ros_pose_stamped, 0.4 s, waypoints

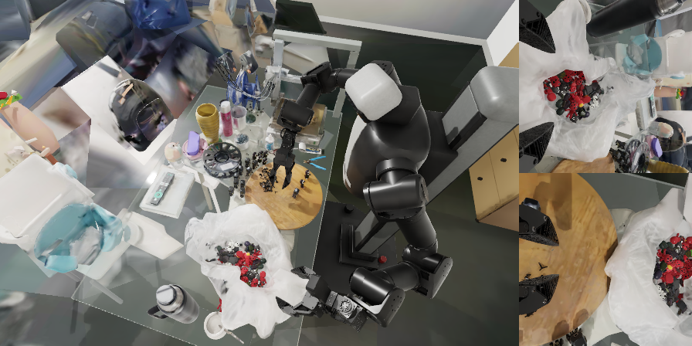R 336 3 106, 9 51 -86, 98 -18 0, 40. L 263 446 222, 75 -31 -59, -38 -92 0, 92. Camera 302 651 1172, 10 -55 -83, -98 -19 0
right_pose: {position: {x: 0.3361, y: 0.0034, z: 0.1063}, orientation: {x: -0.740, y: -0.618, z: -0.203, w: 0.172}}
right_gripper: {position: 0.0399}
left_pose: {position: {x: 0.2634, y: 0.4457, z: 0.2221}, orientation: {x: 0.875, y: -0.173, z: 0.444, w: 0.089}}
left_gripper: {position: 0.0924}

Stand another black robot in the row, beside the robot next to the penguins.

right_pose: {position: {x: 0.5003, y: 0.0231, z: 0.0864}, orientation: {x: -0.687, y: -0.678, z: -0.185, w: 0.183}}
right_gripper: {position: 0.0398}
